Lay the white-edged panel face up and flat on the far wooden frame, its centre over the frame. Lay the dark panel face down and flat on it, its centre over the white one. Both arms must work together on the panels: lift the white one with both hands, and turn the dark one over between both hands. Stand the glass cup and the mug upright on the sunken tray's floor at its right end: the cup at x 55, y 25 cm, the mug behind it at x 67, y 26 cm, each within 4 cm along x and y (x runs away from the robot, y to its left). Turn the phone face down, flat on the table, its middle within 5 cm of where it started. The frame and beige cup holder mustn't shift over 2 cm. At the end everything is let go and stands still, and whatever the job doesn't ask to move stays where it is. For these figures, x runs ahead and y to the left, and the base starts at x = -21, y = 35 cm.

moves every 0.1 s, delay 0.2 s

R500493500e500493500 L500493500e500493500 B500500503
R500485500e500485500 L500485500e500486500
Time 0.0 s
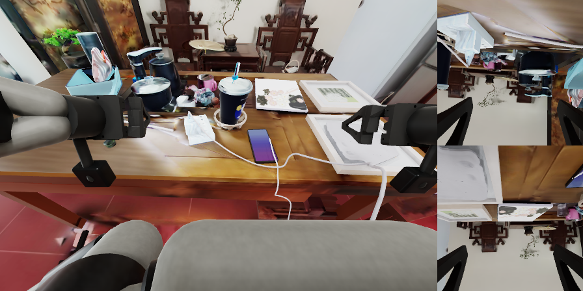C546 R582555319499563578400499500089e616567223 L454553319503560580400504501089e419567224

R498483501e499482501 L501481500e501482500
R497487501e497483501 L501485500e503483499
R498486501e495482499 L501485499e505483498
R499487500e495486499 L501487499e506487498
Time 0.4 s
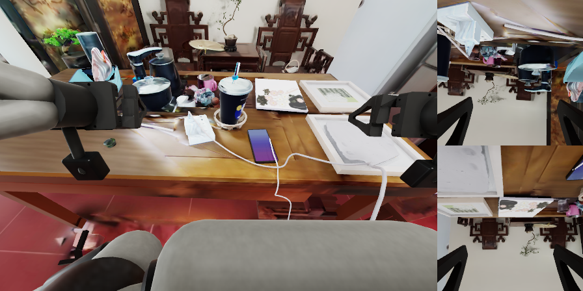C546 R582550319500562578400499500089e617563223 L454547319503560580400503501089e417562225

R499486500e494485498 L500486500e506486497
R499491500e493488496 L501490499e507489495
R499494500e493491497 L501492499e507492496
R499491501e493489497 L501489499e507489497
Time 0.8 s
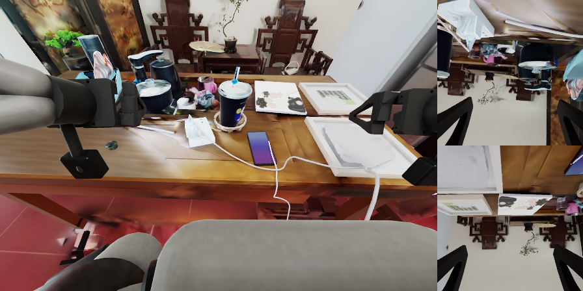C546 R579546316500562578400499501089e613559222 L451544318503560580400504501089e413559224

R499492501e494490497 L501491499e507491497
R500486501e494486498 L500485499e506487497
R500483501e494484499 L500482499e506485498
R499488501e493487497 L500486500e507487497
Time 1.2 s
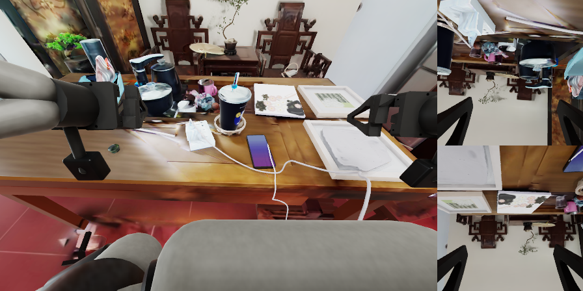C547 R580547314499562578400499500089e616560220 L453545315503561579400504501089e416559221

R499492500e493490496 L501491500e507491496
R499491500e493488496 L501489499e507489496
R499492500e493490497 L501491499e507491496
R500486501e494485498 L501485499e507486497
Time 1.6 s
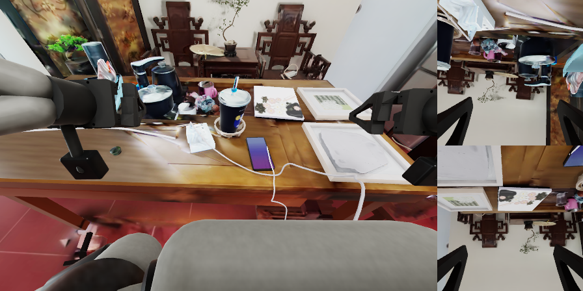C547 R579546315499563578400499500089e615558221 L452544316503561579400504500089e415558222

R500490501e494490498 L500489499e506491498
R499488501e493486497 L500486500e507486496
R499491500e492487495 L501489500e508488495
R499493500e493490495 L501491499e508490495
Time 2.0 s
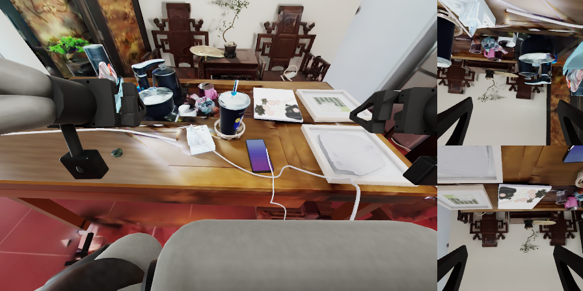C546 R580547318499563578400498500089e616560224 L452545318502561579400504500089e416560224

R500490501e493488496 L501489499e507489495
R500492501e493489496 L501490499e507490495
R500493501e493492497 L500491499e507493497
R500498501e494497498 L500495499e507498497
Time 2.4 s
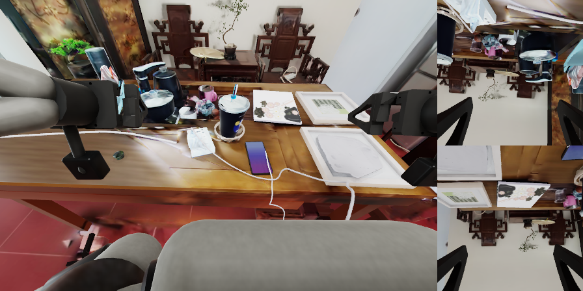C547 R586546314500563578400499501089e620559219 L459544317504561579400503503089e420559224

Re494498498 L500497499e507499497
Re494499498 L500497499e507499497
Re494498498 L500497499e506499497
Re494498498 L500497500e506499498
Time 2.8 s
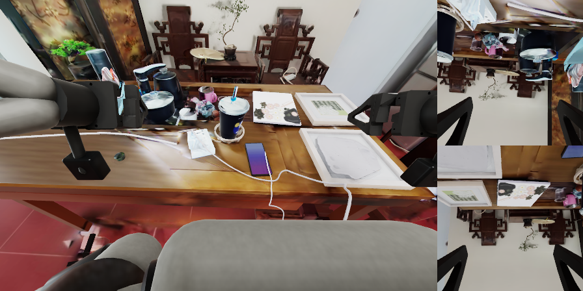C546 R579547316500562578400499500089e614559222 L452545318503561579400503502089e414559224

Re494498498 Le506499498
Re494499498 Le506499498
Re494499498 Le506499498
Re494499498 Le506499498
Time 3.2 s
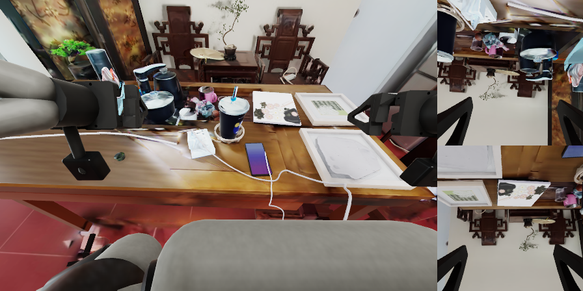C546 R579547316500562578400499501089e614559222 L452545317504560580400504502089e414559224

R497498503499495504500 L502499506498507496500
R495498506498490508500 L504500511497514492500
R496496508498488508500 L505503514495517491500
R494494508499487508500 L507500513496518491500
R494494508498487508500e507503523 L507499514496518491500e491499529
R495494508498488508500e506503524 L506499513496517491500e492498529
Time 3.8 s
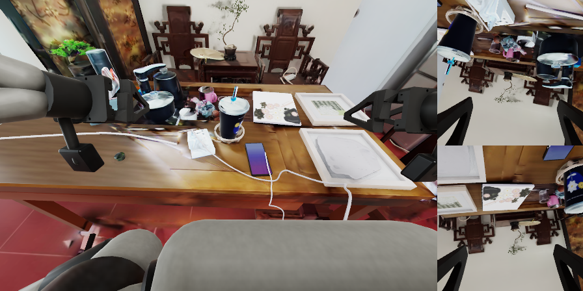C546 R577548319482564575402487488089e615559225 L453545321525562574403516519089e412558229

R493487507501488508500 L506493512499517492500
R494490506500488508500 L506494511498517491500
R496494507499488508500 L505498513496517491500
R496493507499488508500 L506495512497517491500
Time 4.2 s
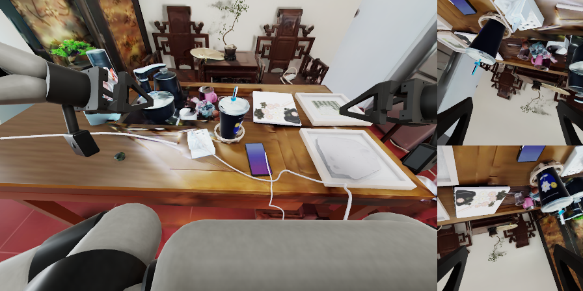C546 R574548323460563567408473471089e618560233 L456546327551561560414531541089e409556239

R496493507499488508500 L507494511497515493500
R495492507499488508500 L509495510497513494500
R495492507499488508500 L512495510496511495500
R496491507499488508500 L513496509495511496500
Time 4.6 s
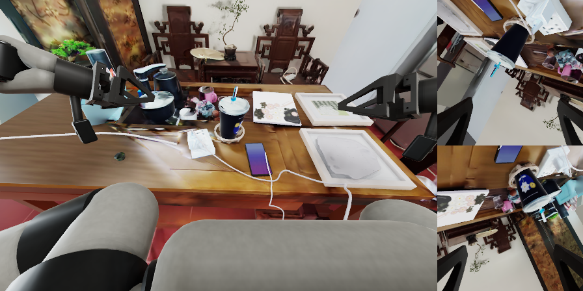C546 R571547326441559556419460457089e620559240 L458546332571556543430544557089e407553249

R496491506499489507500 L514495509495509499500
R496490506499491507500e503487510 L521488507496509498500e503492530
R496491507499491507500e503485509 L522484506498506501500
R497495509497492506500 L519489508496503503500
